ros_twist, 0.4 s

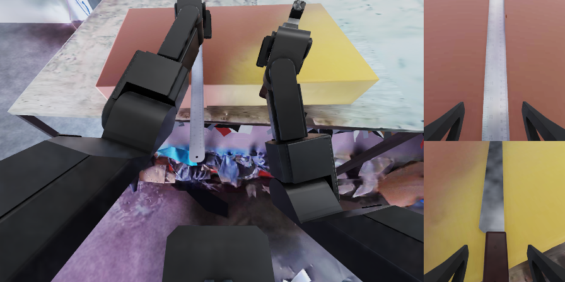R 670 -166 193, 70 -24 -67, -34 -94 -1, 64. L 840 83 184, 74 4 -67, 5 -100 0, 62. Base. Camera 221 24 503, 50 1 -86, 0 -100 -1

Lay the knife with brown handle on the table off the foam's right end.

right_twist: {linear: {x: 0.014, y: -0.002, z: -0.017}, angular: {x: -0.02, y: -0.01, z: -0.01}}
right_gripper: {position: 0.064}
left_twist: {linear: {x: 0.010, y: 0.002, z: -0.029}, angular: {x: 0.01, y: 0.05, z: -0.03}}
left_gripper: {position: 0.068}
cmd_vel: {linear: {x: 0.002, y: 0.001}, angular: {z: 0.000}}
